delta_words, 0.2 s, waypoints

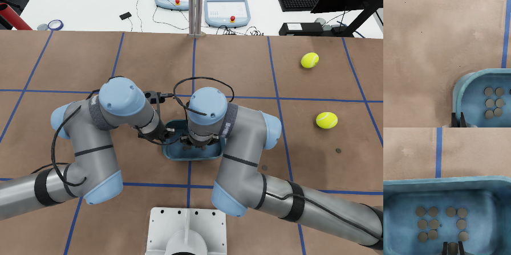R 28 592 157, 0 100 -1, 100 0 1, 18. L -108 579 177, 11 99 1, 99 -11 4, 7. Camera 647, 0 93 36, 100 0 0

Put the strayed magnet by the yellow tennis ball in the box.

R left 1 down 2 tipaway 0 close 18 L right 0 close 7
